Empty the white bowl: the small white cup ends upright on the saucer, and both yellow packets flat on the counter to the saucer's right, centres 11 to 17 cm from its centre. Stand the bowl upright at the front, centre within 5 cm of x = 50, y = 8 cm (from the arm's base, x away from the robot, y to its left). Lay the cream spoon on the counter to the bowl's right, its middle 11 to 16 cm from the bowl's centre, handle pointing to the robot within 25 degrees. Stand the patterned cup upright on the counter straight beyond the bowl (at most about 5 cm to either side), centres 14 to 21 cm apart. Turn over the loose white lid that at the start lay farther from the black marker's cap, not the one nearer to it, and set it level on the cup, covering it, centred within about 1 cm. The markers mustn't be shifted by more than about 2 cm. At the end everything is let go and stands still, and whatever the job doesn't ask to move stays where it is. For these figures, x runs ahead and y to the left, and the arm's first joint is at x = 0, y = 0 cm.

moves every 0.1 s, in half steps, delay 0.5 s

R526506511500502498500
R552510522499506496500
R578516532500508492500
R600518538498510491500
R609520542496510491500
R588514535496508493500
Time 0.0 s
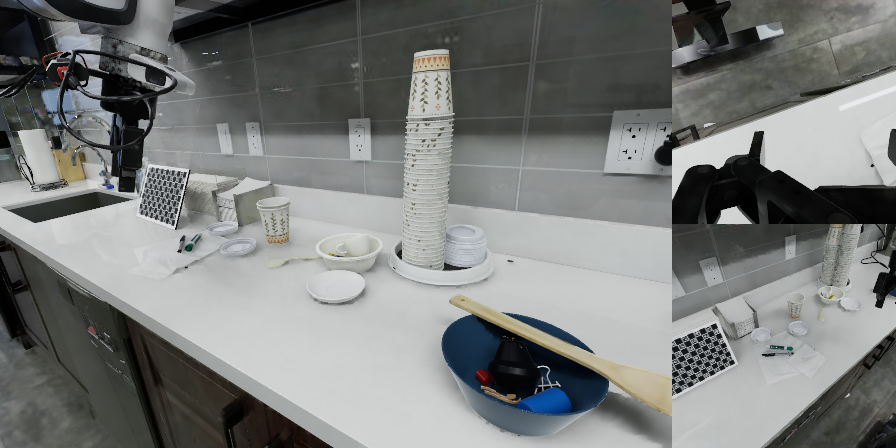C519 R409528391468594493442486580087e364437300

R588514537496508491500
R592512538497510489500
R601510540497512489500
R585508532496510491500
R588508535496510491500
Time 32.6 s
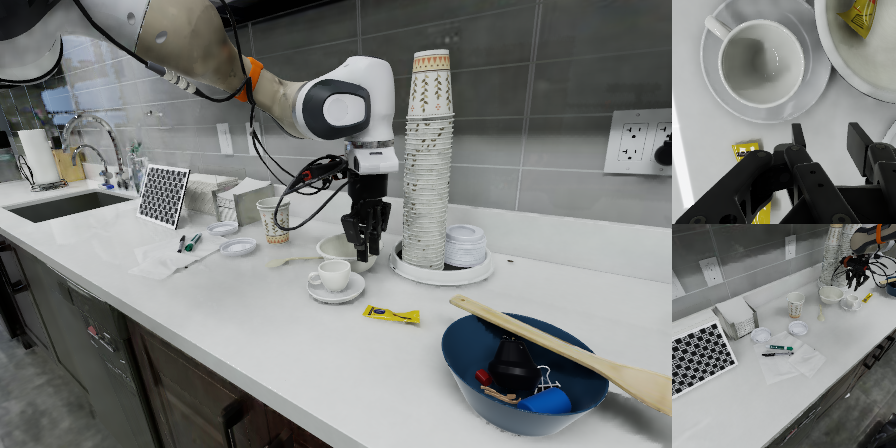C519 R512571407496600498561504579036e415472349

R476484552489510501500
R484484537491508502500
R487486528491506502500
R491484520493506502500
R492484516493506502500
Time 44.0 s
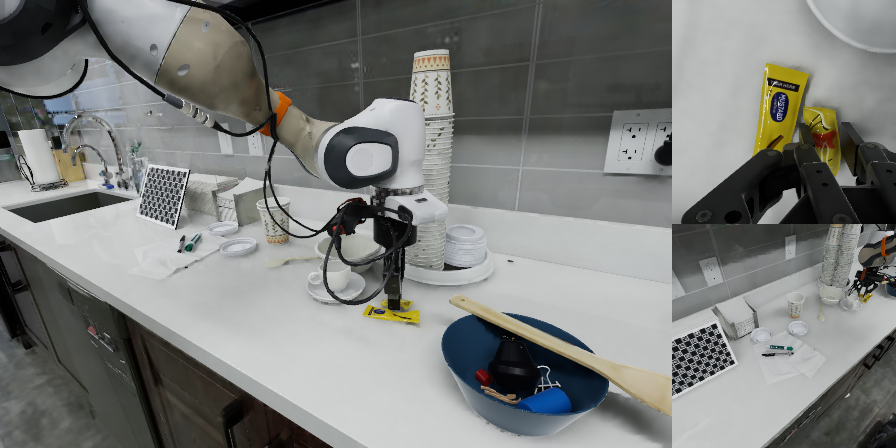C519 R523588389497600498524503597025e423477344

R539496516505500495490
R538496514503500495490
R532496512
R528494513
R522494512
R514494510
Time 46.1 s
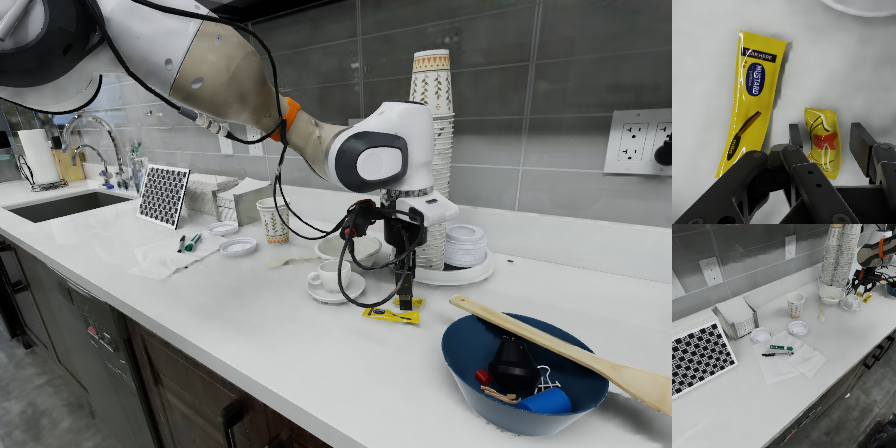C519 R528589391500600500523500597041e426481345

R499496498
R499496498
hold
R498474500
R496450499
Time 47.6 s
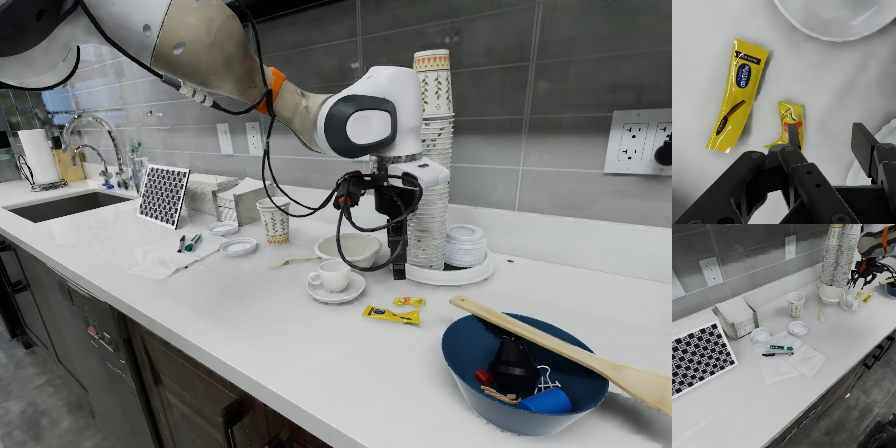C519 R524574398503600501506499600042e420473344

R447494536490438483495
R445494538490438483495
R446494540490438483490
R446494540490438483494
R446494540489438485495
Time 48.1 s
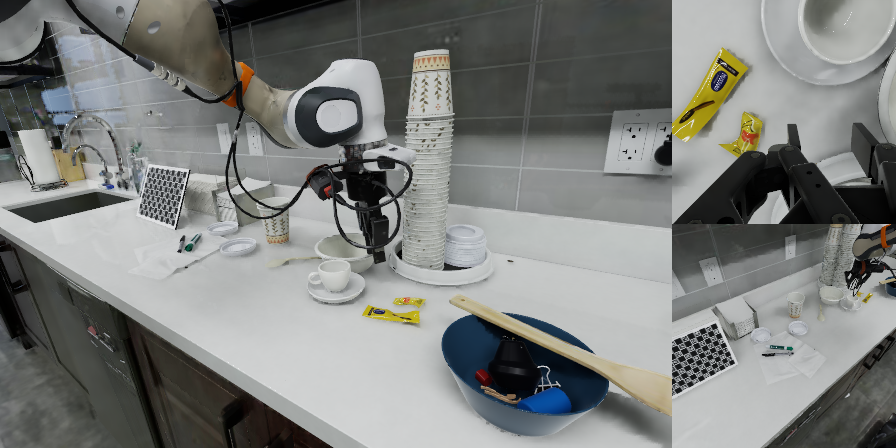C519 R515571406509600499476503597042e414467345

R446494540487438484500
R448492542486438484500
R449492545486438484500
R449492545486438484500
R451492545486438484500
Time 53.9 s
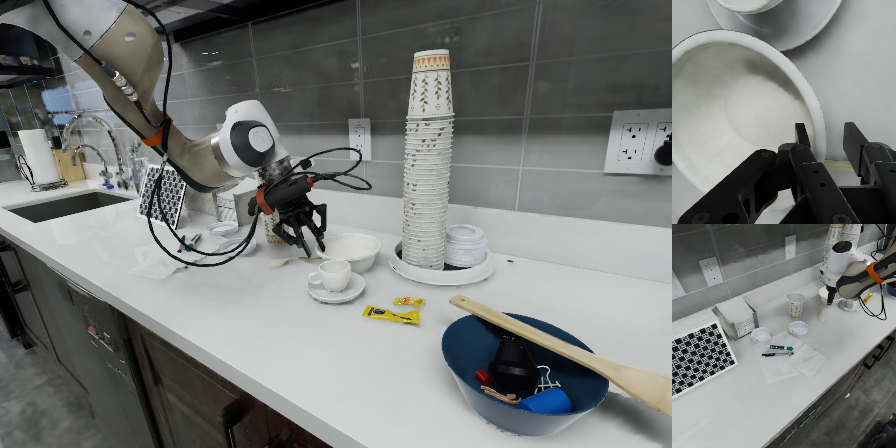C519 R485580434537593497407537505030e400463352

R512508509
R508508508
R504504507
R499502504
R498498501
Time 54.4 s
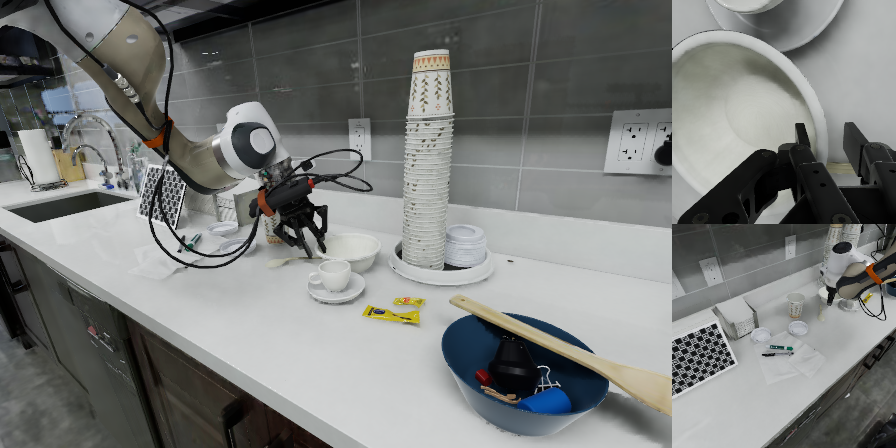C519 R486580434537593497407537505030e401463353

R496496499
R497496497
R497498497
R497498495
R497498495
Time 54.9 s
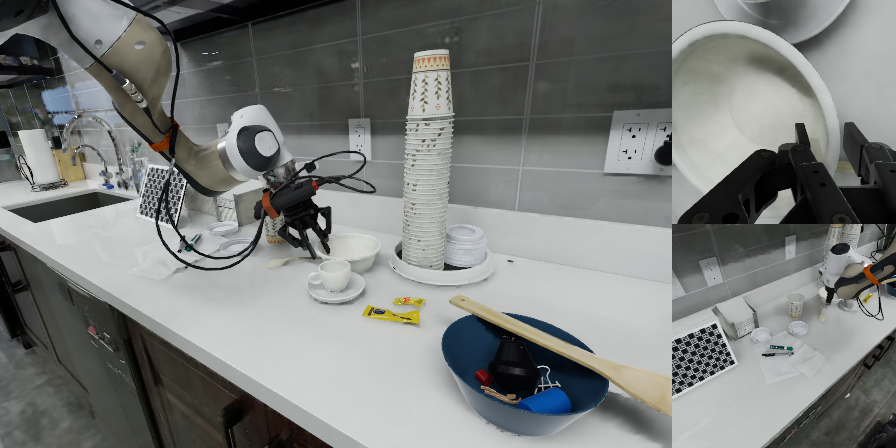C519 R488582435537593498407537506030e402465354

R497498495
R497498495
R497498495
R497498495
R497498495
R497498495
R497498497
R497498497
R497496497
R497496497500500500470
R497498497500500500470
R497500497500500500472
R497502497500500500481
R497502497500500500490
R496502499500500500490
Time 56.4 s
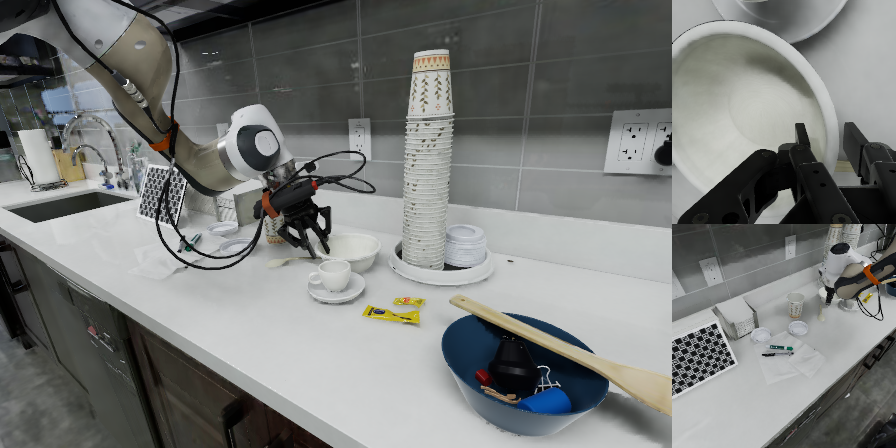C519 R488581435537593497407537506028e402465354

R498502500500500500490
hold
hold
hold
hold
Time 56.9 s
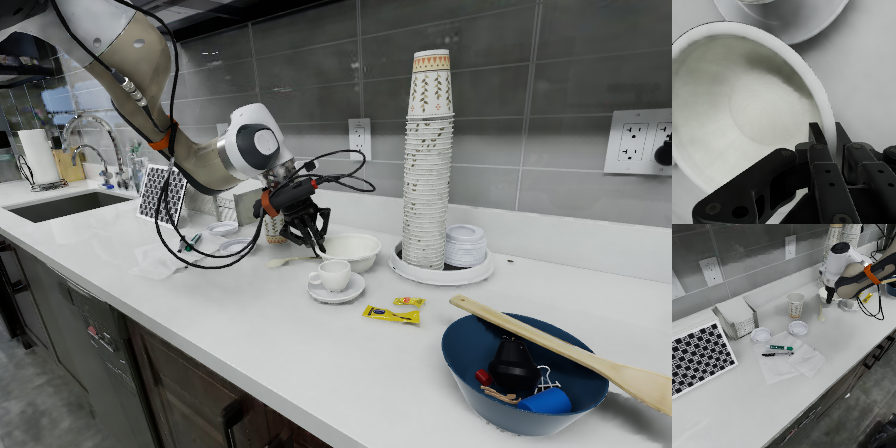C519 R487581435537593497407537506010e402465353

R497480512
R494458523
R466448518501510502491
R444442510501518502490
R425446504501522502490
R409460493501524504490
R403472485501526504490
R402480479501528504490
R428486482500522502490
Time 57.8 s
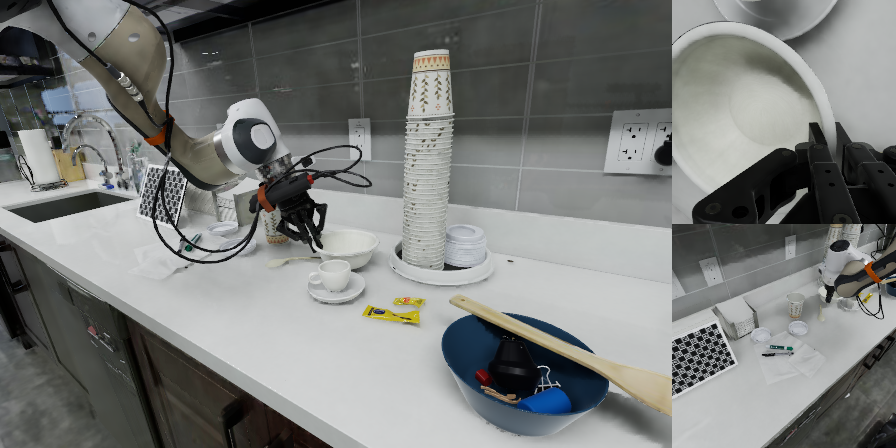C519 R484576437537593496408537509010e399462352

R429488480500522502490
R427490479500522500490
R419492479500526500490
R436490484500520500490
R432490485500520500490
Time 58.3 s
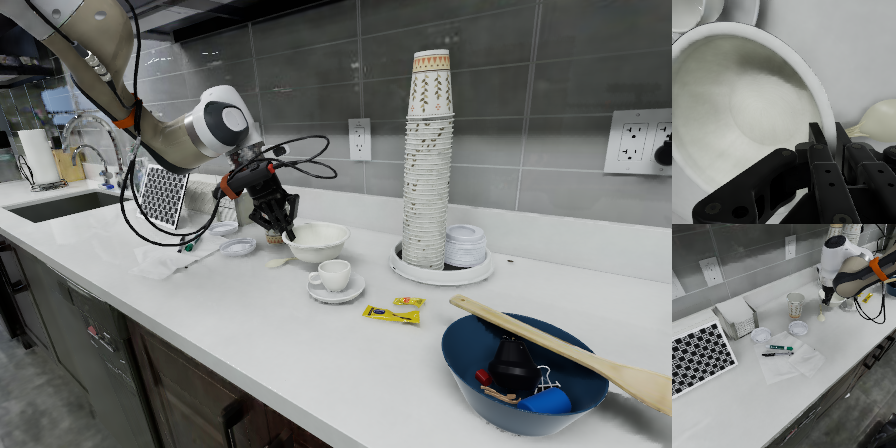C519 R466572436535593491409536523010e392457350

R430488484500522500491
R418490481500524500490
R435490488500518500490
R429492488500520500490
R425492487500522500491
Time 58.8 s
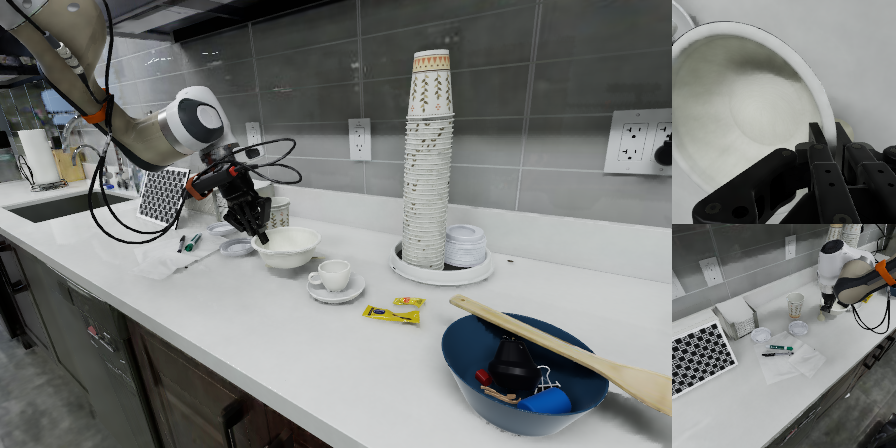C519 R452572433533594486413535535010e387453348

R413494486500526500491
R430494490500520500491
R426502491502522500491
R426510489501522502490
R422518488501524502491
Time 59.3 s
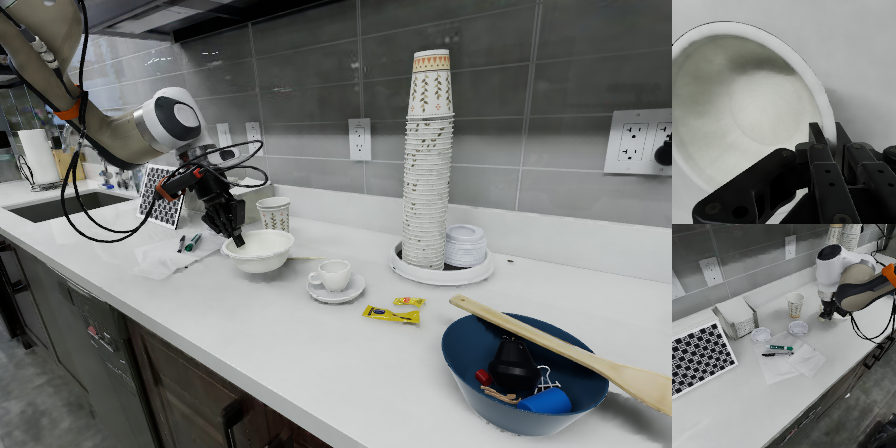C519 R439572431531593482419536545010e382451346

R432516491500520502491
R439518495500518502490
R451516498501516504491
R461518500501516504491
R467518502501514504491
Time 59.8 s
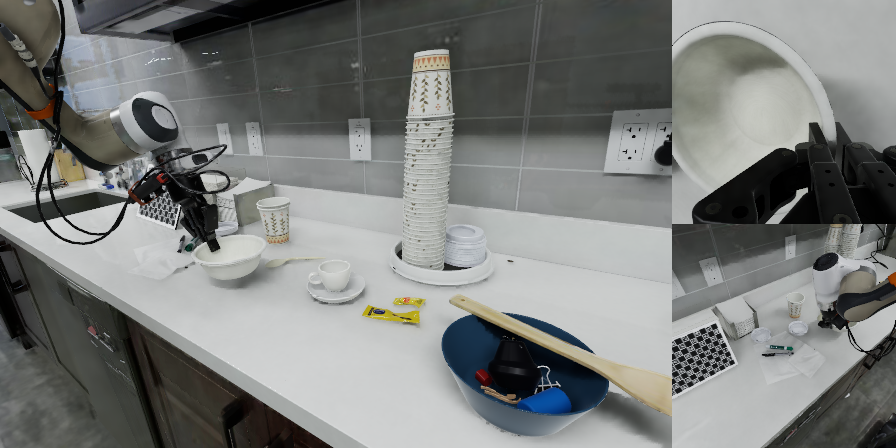C519 R425574428531593478426538556010e378449345

R472516505499512504491
R480518507499508504491
R485520511499506504491
R489522512500504506491
R491524512500504506491
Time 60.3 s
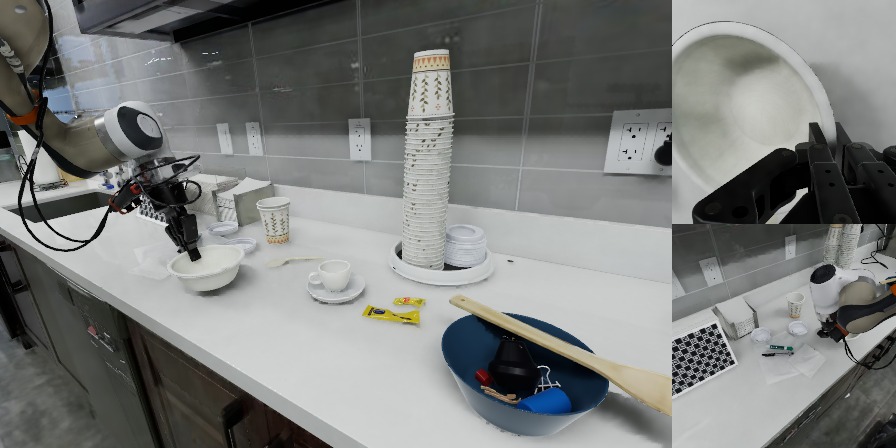C519 R416577426530592475431539561010e376449345

R492526515500504506491
R493522519503504505491
R493518521503502505491
R495512521503502505491
R494510523503502505491
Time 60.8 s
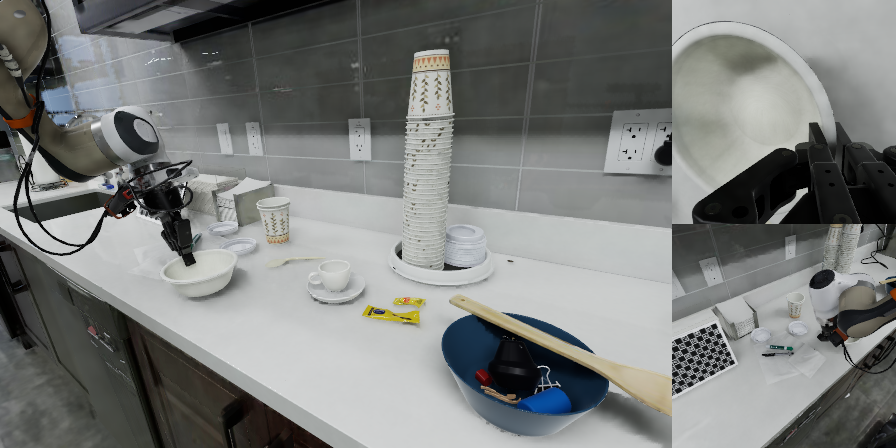C519 R414579425529592474433539563010e376449346

R494510523503502505491
R494510523503502505491
R497508522
R499506518
R500504515
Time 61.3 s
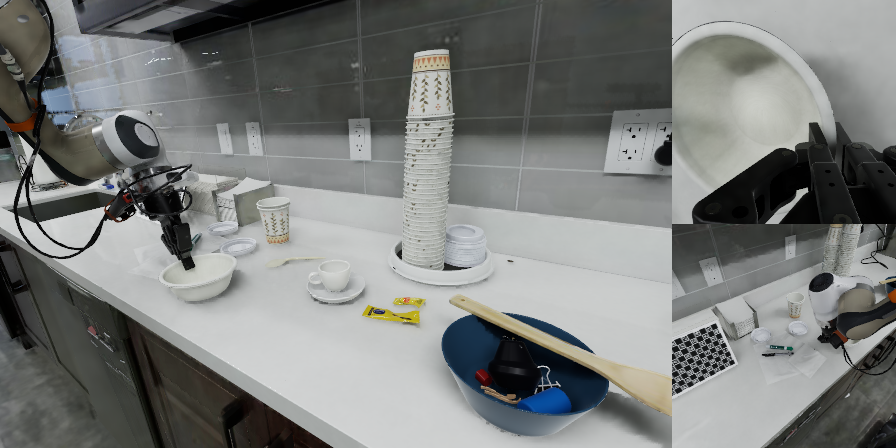C519 R413581424529592473433540563010e376450347

R501504511
R501504504
R502504500
R500504498
R500504498
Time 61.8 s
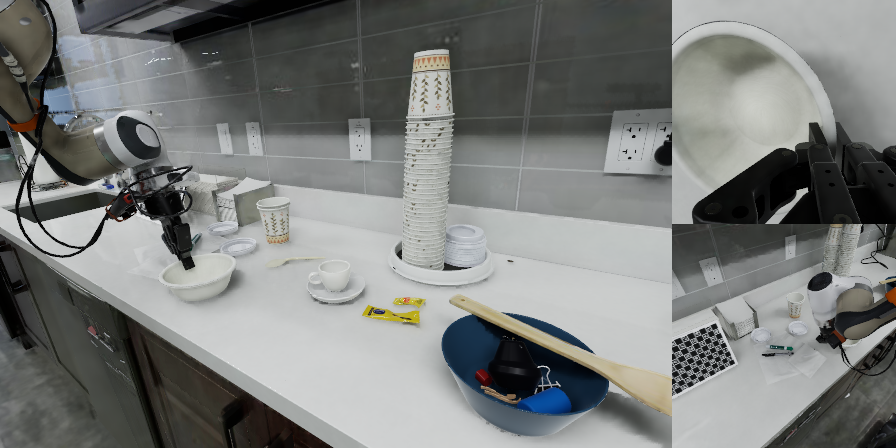C519 R413581426527593474434538565010e376451348

R500504498500498502519
R500504498500498502519
R500504498500498502518
R504500499500498500510
R504494499
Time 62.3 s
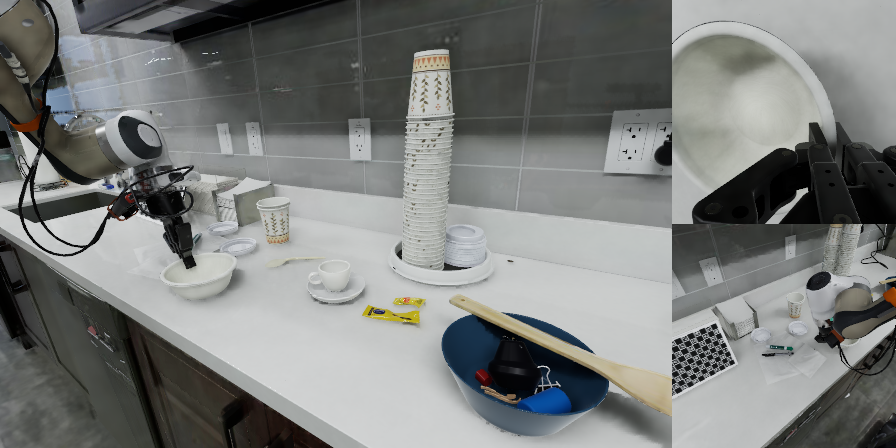C519 R413581427527593474434537565010e376451348

R504490499
R504490499
R503492497
R501494496
R499494496
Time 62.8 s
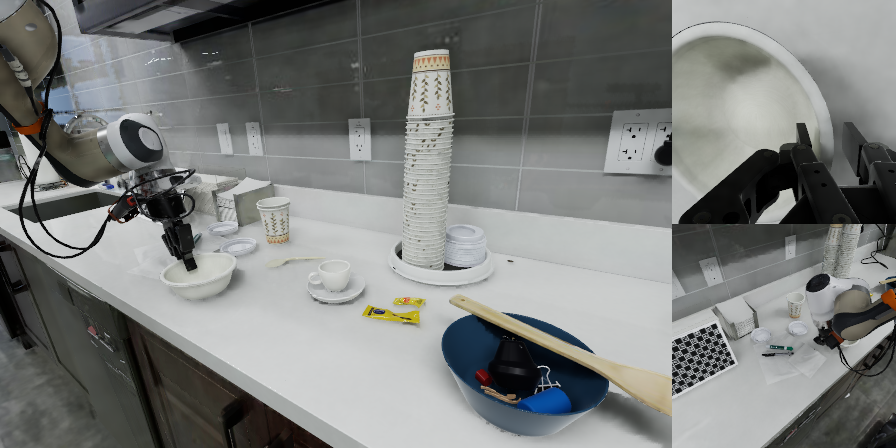C519 R412583427526593474433537564029e376452349

R499494496
R500494494
R494472500
R486450505
R498416510504508501500
R510390511508516502500
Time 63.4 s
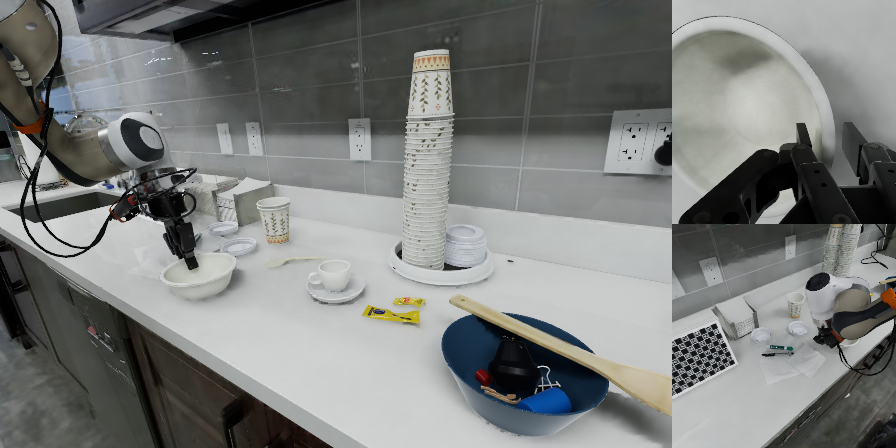C519 R413582427526593474433537564029e376451349

R538402514513524505500
R563424514515528508500
R578452512512528509500
R587480514510528509500
R590496521510526509500
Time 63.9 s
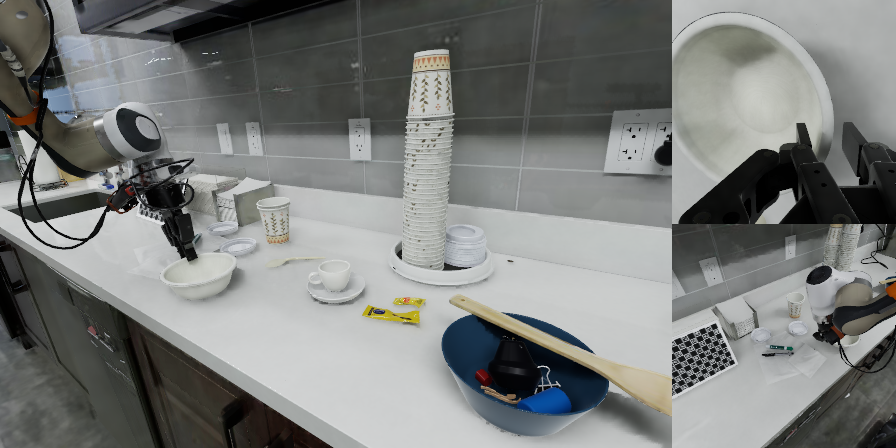C519 R413576429527593476433536566029e376450346

R590506527512526509500
R569514530508518508500
R572518535508518508500
R575520538510520509500
R586518543512522509500
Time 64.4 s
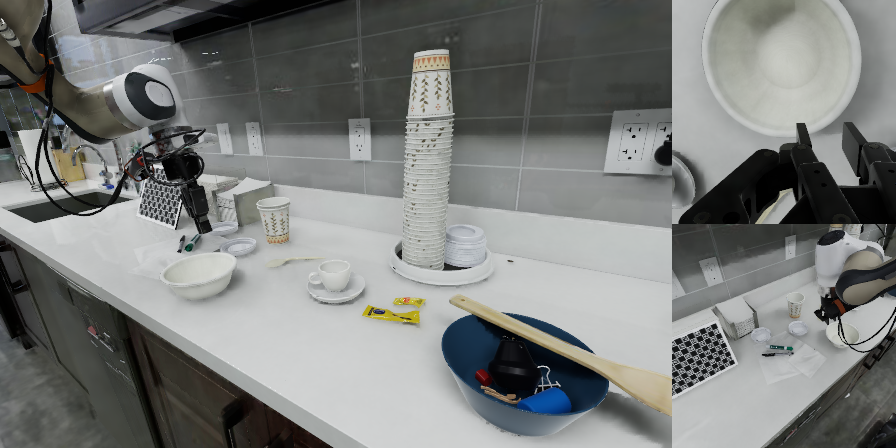C519 R427561431520597483445525580029e379447340

R573518537509518506500
R577518536508518508500
R581518539510520509500
R590518544512522509500
R575518538508518508500
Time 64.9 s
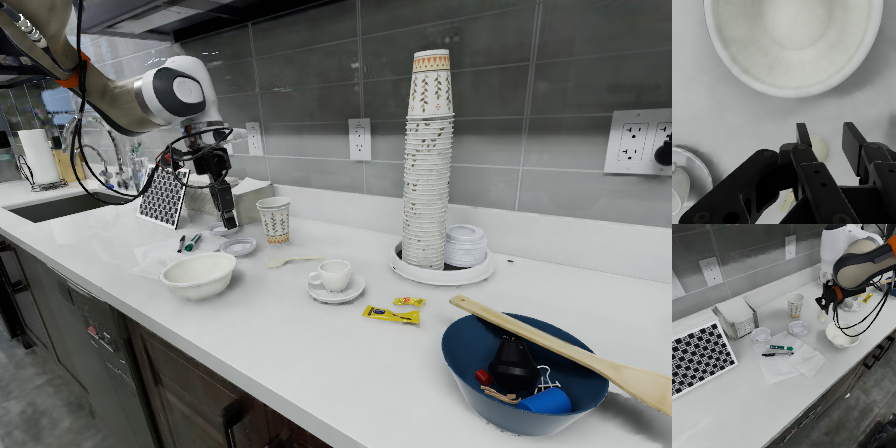C519 R439561433514598487454518587029e383449342

R579518537508518508500
R575520538506518510500
R574518535506518510500
R568518532504516509500
R549518525502512509500
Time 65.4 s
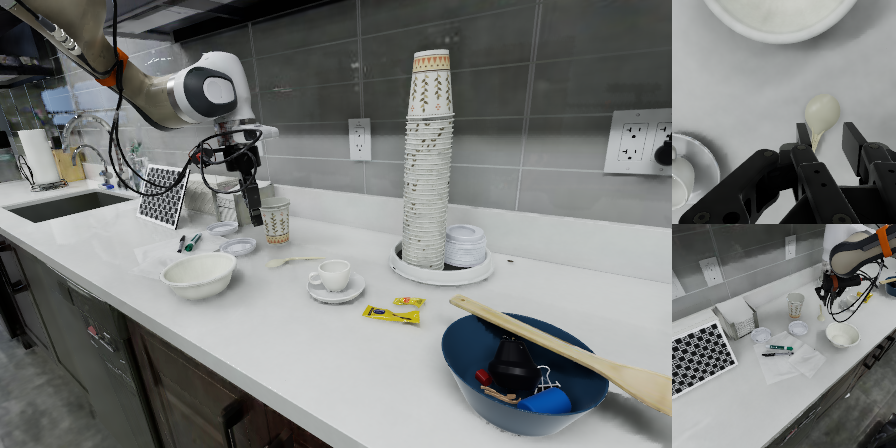C519 R453561437509599493464510593029e389453346

R539518524502510509500
R529516522500508508500
R526516519500508508500
R525516517500508508500
R523516514500506508500
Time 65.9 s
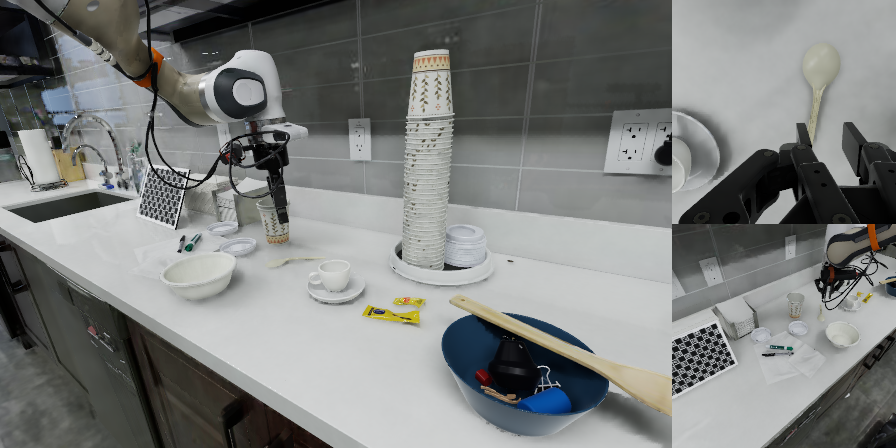C519 R468561441505600498475503597029e395459351

R521516514500506508500
R519516513500506508500
R517516513498506508500
R512516511498504508500
R505516512499502506500
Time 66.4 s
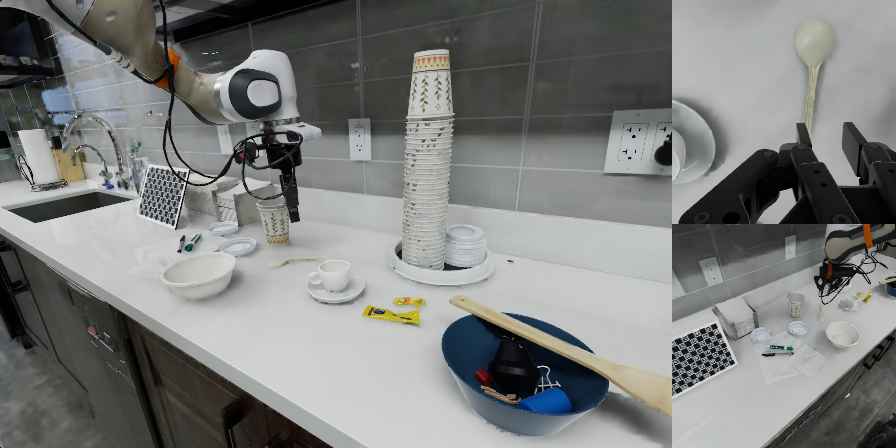C519 R473561443504600500479500598029e398462353

R501516511499502506500
R498516508499502506500
R498516508499502506500
R498516508499502506500
R500514506
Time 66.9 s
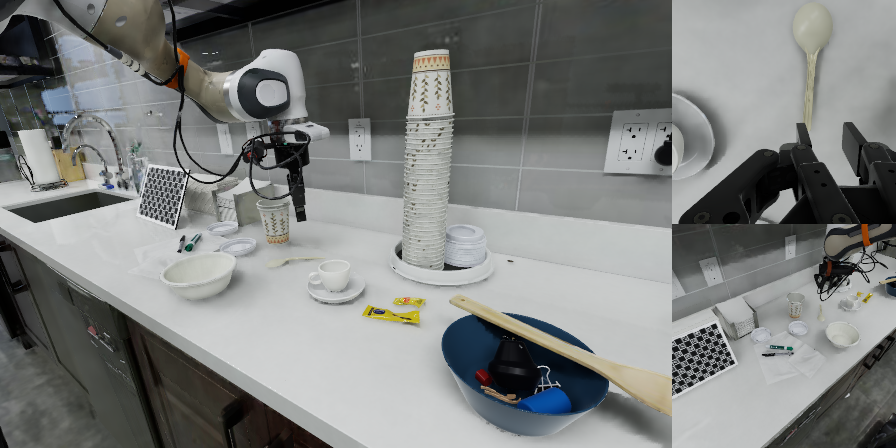C519 R476561444503600501481499598029e400464354

R501510504
R501506504
hold
hold
R498496500
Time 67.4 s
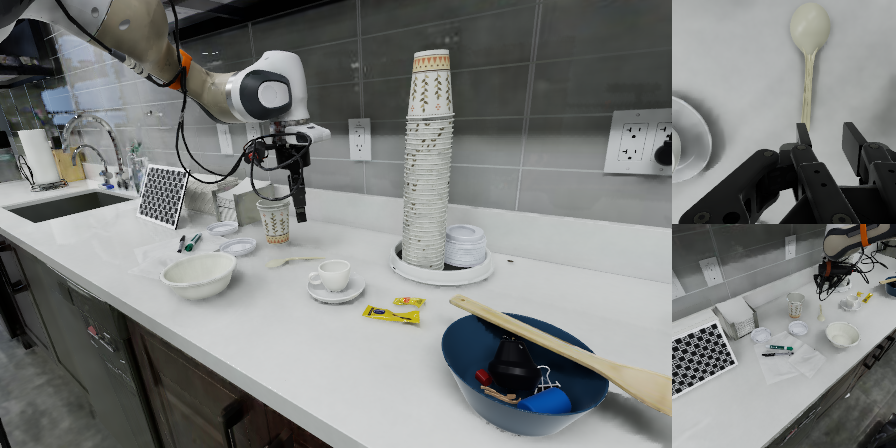C519 R476562444501600501482499598029e401465354

R497496497
R497498497
R497498497
R497498497
R497498495
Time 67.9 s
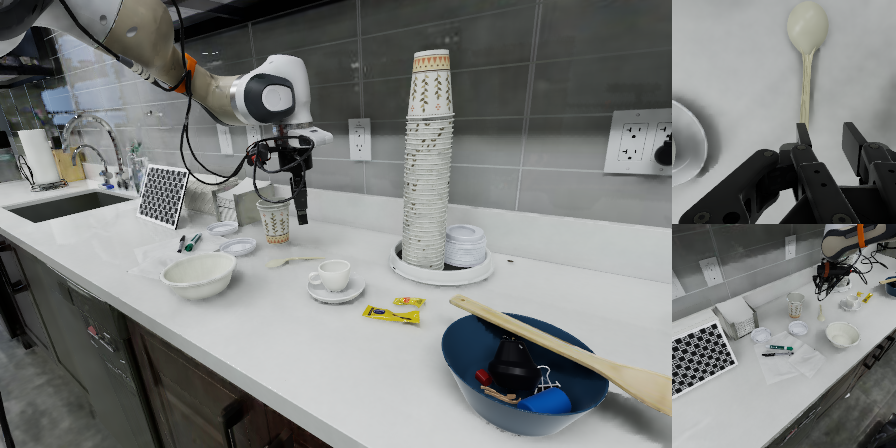C519 R477564445500600501482499598029e402467355

R499498496
R499498496
R497498495
R497498497
R497498497
R497498497
R497498497
R497500497
R497500497
R497502497
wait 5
R492524500
R480548497
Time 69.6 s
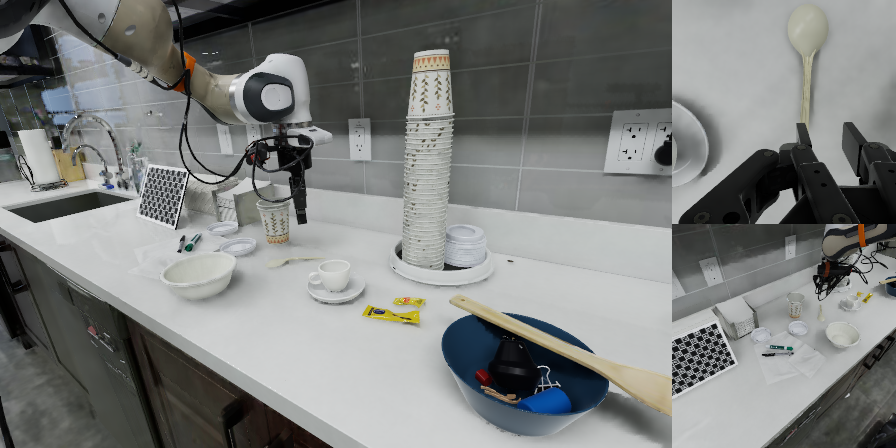C519 R476563445500600500482499598029e402466355

R472570495500502500500
R468584496500504498500
R478564498
R489558503501506496500
R498556508503506497500
R506542510503506497500
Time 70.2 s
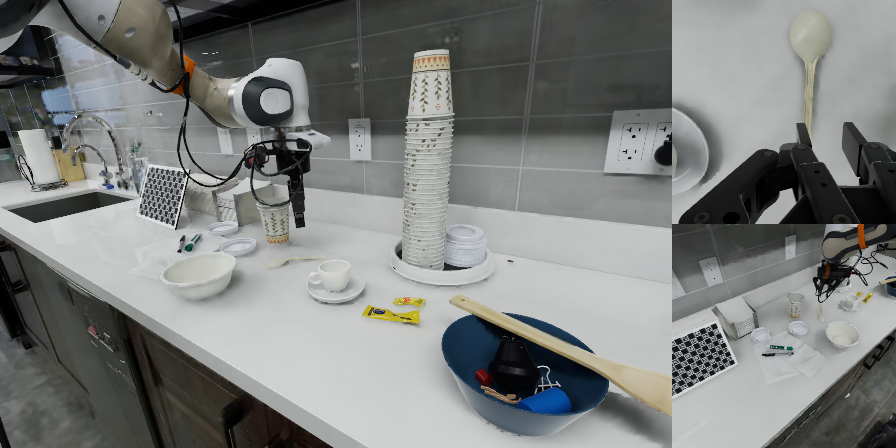C519 R474567444499600500482500598029e401466355

R510546511503504497500
R509546513
R511548515
R511540515
R510536517
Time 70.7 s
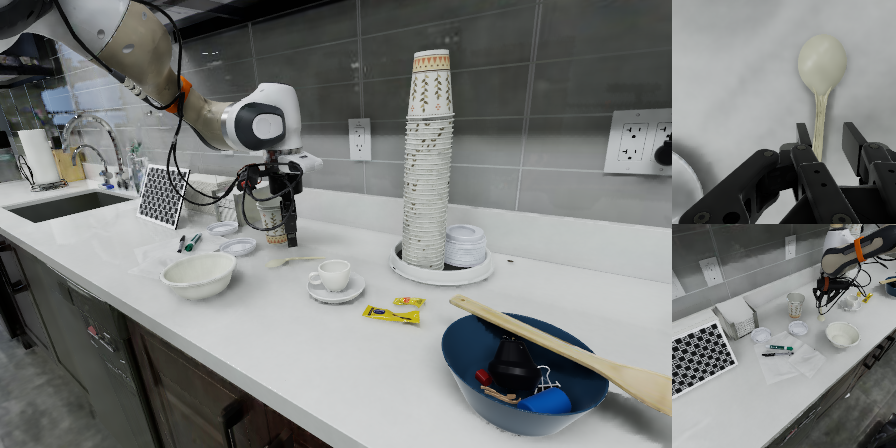C519 R469577442499600499482501598029e401467356

R510532517
R510532517
R510532517
R511528515
R511528515
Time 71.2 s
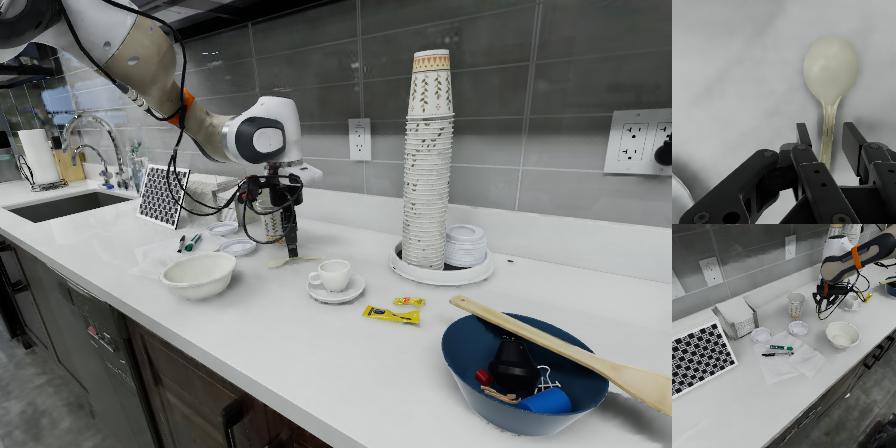C519 R469584441499600499482501598029e401468357

R511528515
R511524515
R511520515
R511516515
R511514515
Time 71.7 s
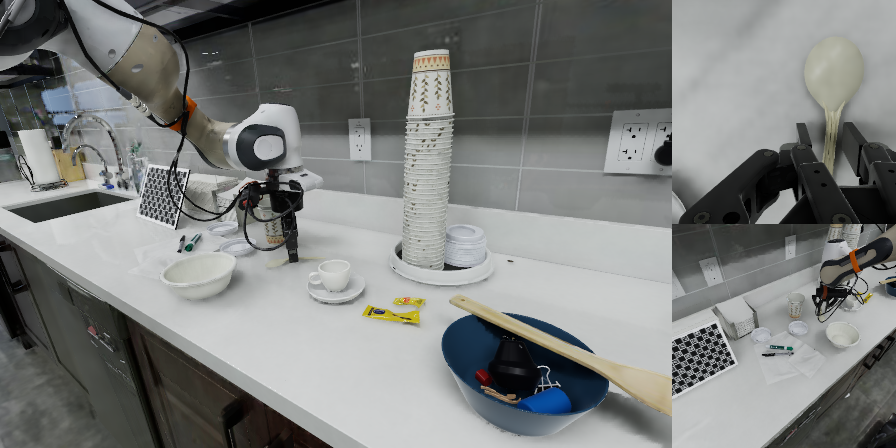C519 R469587442499600499482501598029e402470358

R509512513
R508508510
R500500500500500500500
hold
hold
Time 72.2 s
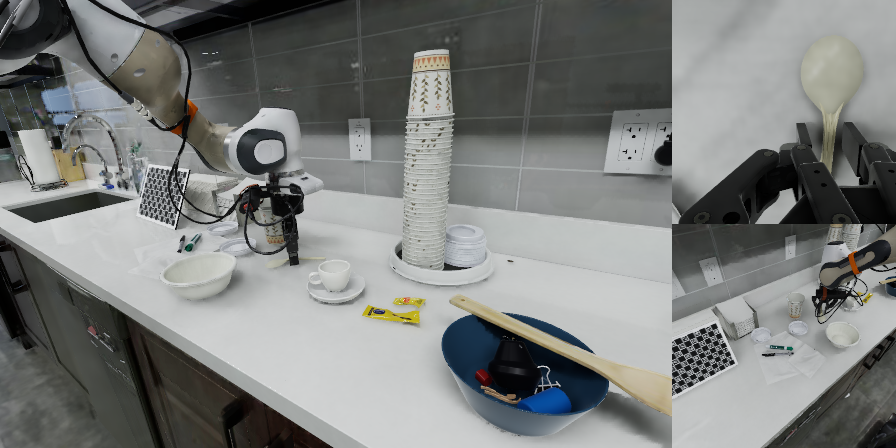C519 R469588442500600499482501598029e402471359

hold
R500482500
R500464500
R500430500
R499400498
R497392495
R496396491
R497428489
R497458487
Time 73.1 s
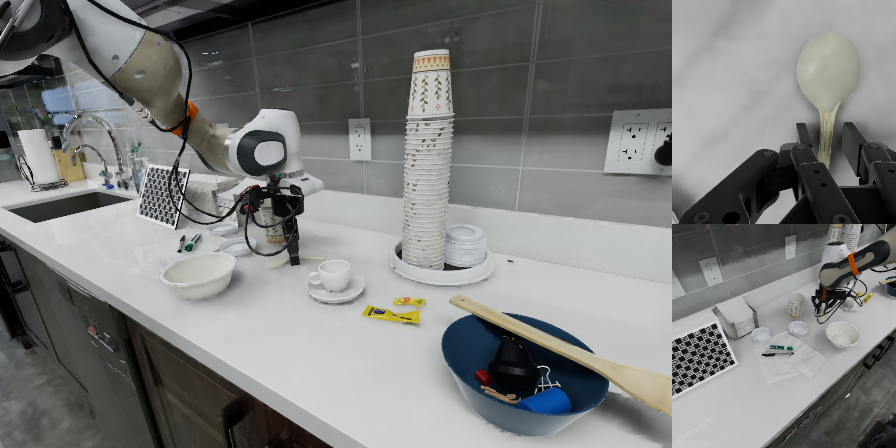C519 R470587443500600501483499599029e402470358

R498482485494500500500
R500492485494500500500
R500492485494500500500
R500492485494500500500
R501492488
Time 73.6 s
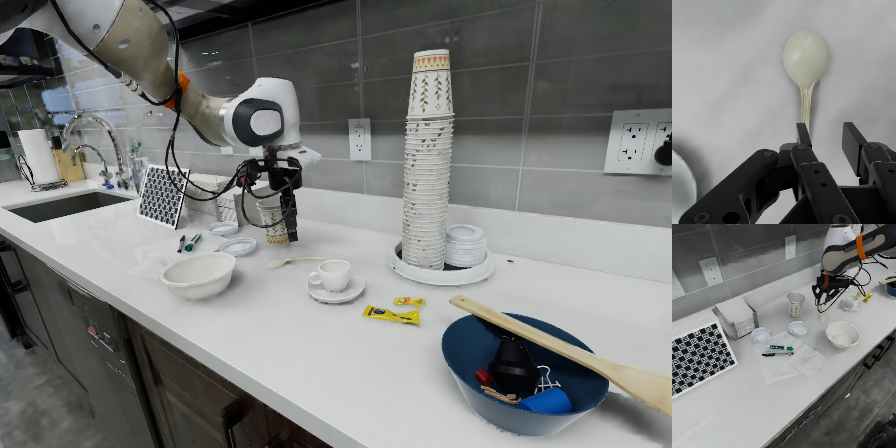C519 R470572444500600503483497598029e400465355

R502490492
R503490497
R502492500
R500496500
hold
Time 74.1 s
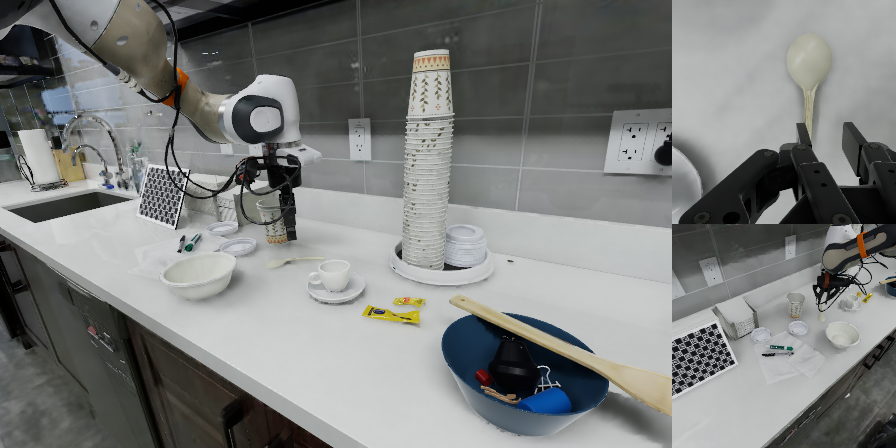C519 R469573443499600501483499599029e400465355

hold
hold
hold
R503524503
R507546506
